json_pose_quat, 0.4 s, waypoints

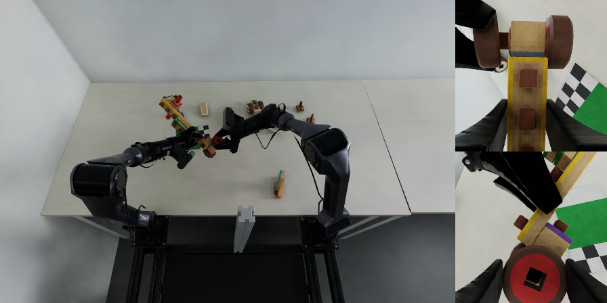R 309 62 145, -10 80 -59, 99 1 -16, 51. L 316 145 143, 56 -62 -55, -20 54 -82, 31. Camera -170 16 934, 48 1 -88, 2 -100 0
{"right": {"position": [0.309, 0.062, 0.145], "rotation": [0.368, -0.653, -0.606, -0.266], "gripper": 0.051}, "left": {"position": [0.316, 0.145, 0.143], "rotation": [0.218, -0.223, 0.851, -0.422], "gripper": 0.031}}

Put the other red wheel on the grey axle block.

{"right": {"position": [0.309, 0.058, 0.136], "rotation": [0.361, -0.661, -0.605, -0.258], "gripper": 0.010}, "left": {"position": [0.317, 0.143, 0.147], "rotation": [0.222, -0.223, 0.846, -0.429], "gripper": 0.000}}
